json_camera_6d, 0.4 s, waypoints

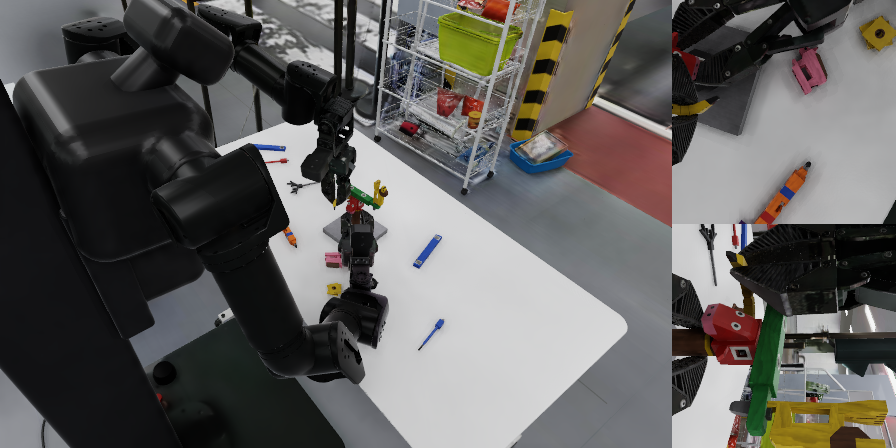R 53 -28 1264, 0 -69 72, 100 1 1, 22. L -1 -59 1227, 0 67 74, -89 -34 30, 7. Camera 924, 1 -73 -69
{"right": {"position": [0.053, -0.028, 1.264], "rotation": [0.020, -0.721, -0.693, 1.000, 0.013, 0.015], "gripper": 0.022}, "left": {"position": [-0.001, -0.059, 1.227], "rotation": [-0.451, 0.659, -0.602, -0.892, -0.336, 0.301], "gripper": 0.007}}

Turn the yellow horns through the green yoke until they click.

{"right": {"position": [0.054, -0.029, 1.263], "rotation": [0.021, -0.718, -0.696, 1.000, 0.014, 0.016], "gripper": 0.000}, "left": {"position": [0.003, -0.061, 1.228], "rotation": [-0.556, 0.613, -0.561, -0.831, -0.431, 0.352], "gripper": 0.000}}
